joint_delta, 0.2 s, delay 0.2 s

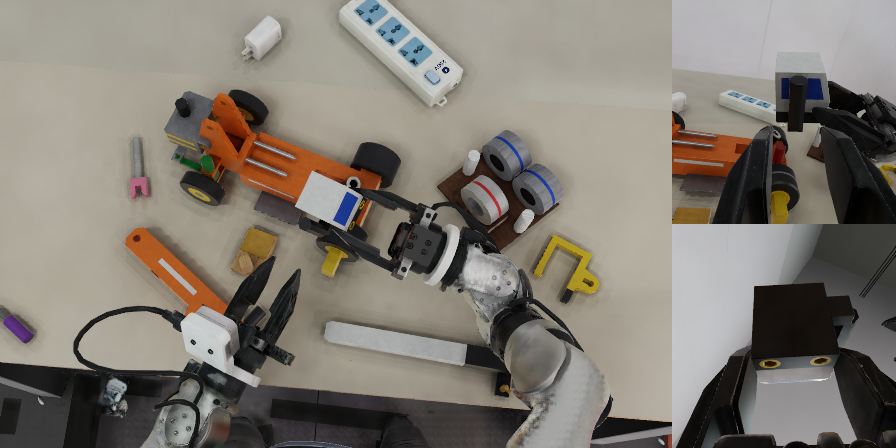R joints -74 -29 129 37 -63 79 -44, 331 19 163, 20 94 26, -92 27 -27, 40. L joints 20 23 -15 -50 -30 12 8, 256 78 164, 94 -34 8, -35 -91 22, 26. Camera 60 -6 935, 32 5 -95, 15 -99 0

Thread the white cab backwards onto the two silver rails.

R500508507522490509492484 L497511493502493490509499
